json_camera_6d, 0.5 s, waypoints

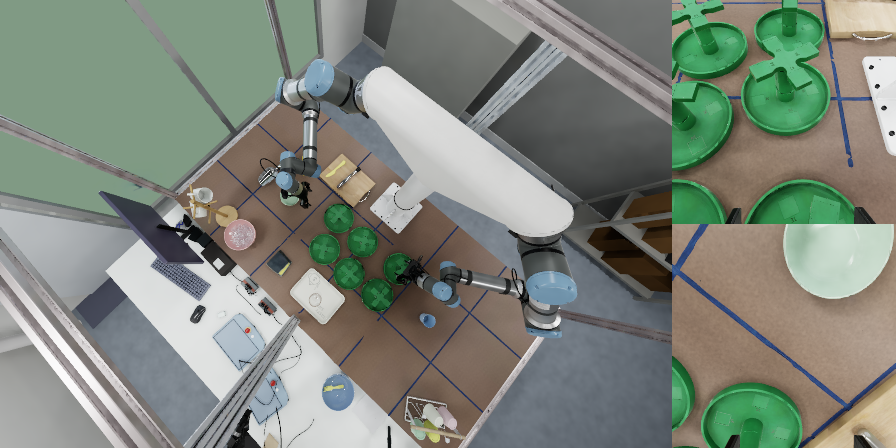R -155 -155 1348, 32 18 93, 5 -98 18, 88. L 370 249 1281, -38 -19 91, 68 -73 13, 88. Camera 1503, 0 -17 -98
{"right": {"position": [-0.155, -0.155, 1.348], "rotation": [-0.947, 0.011, 0.320, 0.048, -0.983, 0.176], "gripper": 0.088}, "left": {"position": [0.370, 0.249, 1.281], "rotation": [-0.634, -0.661, -0.401, 0.675, -0.726, 0.130], "gripper": 0.088}}

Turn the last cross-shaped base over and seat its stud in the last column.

{"right": {"position": [-0.155, -0.155, 1.347], "rotation": [-0.947, 0.010, 0.320, 0.049, -0.984, 0.174], "gripper": 0.088}, "left": {"position": [0.370, 0.248, 1.278], "rotation": [-0.628, -0.664, -0.406, 0.679, -0.722, 0.132], "gripper": 0.088}}
